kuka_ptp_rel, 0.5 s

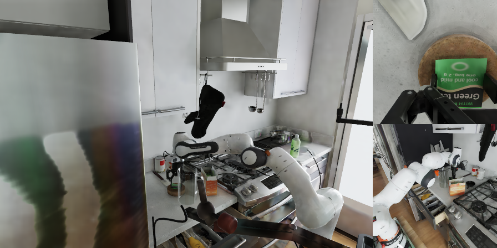R joints -9 54 28 -54 -15 106 -123, 771 106 45, -2 13 -99, -73 -68 -7, 64. Camera -157 953 782, 68 -69 -25, -71 -70 0

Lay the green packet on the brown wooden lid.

PTP_REL {A1 0.18, A2 0.35, A3 -0.08, A4 0.54, A5 0.10, A6 -0.17, A7 -0.15}
GRIP(81.8)
